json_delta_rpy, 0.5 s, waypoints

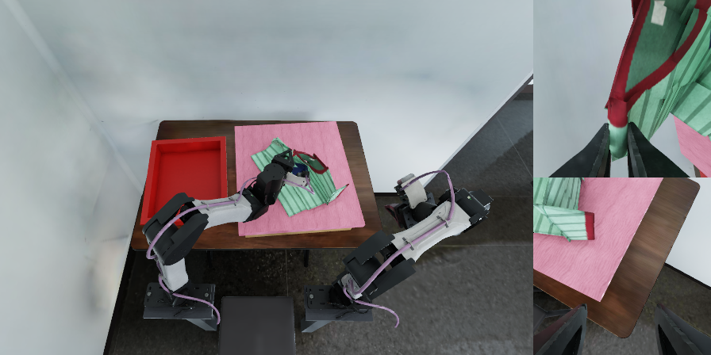R 219 -391 262, 63 30 -72, 51 -86 9, 49. L 396 -84 251, 92 -37 -13, -7 19 -98, 11. Camera -169 -3 1009, 53 -1 -85, 1 -100 2

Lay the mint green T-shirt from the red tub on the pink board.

{"right": {"position": {"x": 0.2, "y": 0.2, "z": 0.3}, "grip": 0.54}, "left": {"position": {"x": -93.7, "y": 79.8, "z": -64.0}, "rotation": {"roll": -6.8, "pitch": 0.7, "yaw": 6.6}, "grip": 0.00}}
